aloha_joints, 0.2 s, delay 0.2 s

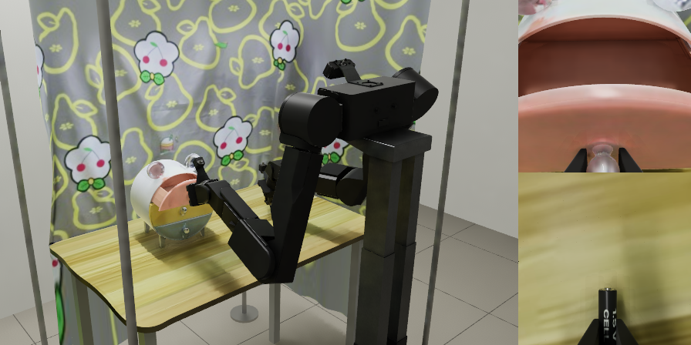R joints -27 -3 18 -63 -6 -29 64, 539 -138 46, 41 -9 -91, -22 -98 0, 9. L joints -2 -19 -1 109 20 -1 -37, 447 255 209, 92 -13 -36, -14 -99 0, 17. Camera -940 1160 878, 72 -61 -34, -65 -76 0
[-0.037, -0.328, -0.010, 1.910, 0.347, -0.018, -0.652, 0.17, -0.476, -0.045, 0.312, -1.094, -0.111, -0.511, 1.126, 0.09]

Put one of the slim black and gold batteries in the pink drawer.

[-0.167, -0.348, 0.030, 2.009, 0.361, -0.027, -0.626, 0.07, -0.479, -0.019, 0.362, -1.130, -0.144, -0.546, 1.132, 0.00]
